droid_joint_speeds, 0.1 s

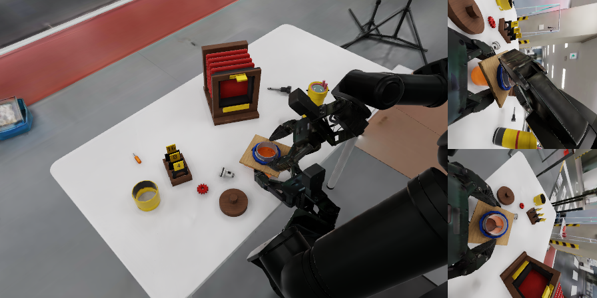R joints -20 -25 52 -117 -57 51 -41, 390 63 84, 58 41 -71, 56 -83 -2, 90. L joints 151 149 79 -77 32 -42 65, 398 55 46, 97 -20 -12, -20 -98 0, 62. Camera 73 535 789, 45 -44 -77, -70 -71 0

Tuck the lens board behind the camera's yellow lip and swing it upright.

[-0.06, -0.05, 0.03, 0.01, 0.00, -0.03, 0.05, 0.03, 0.00, 0.00, 0.00, 0.00, 0.00, 0.00, 0.00, 0.78]
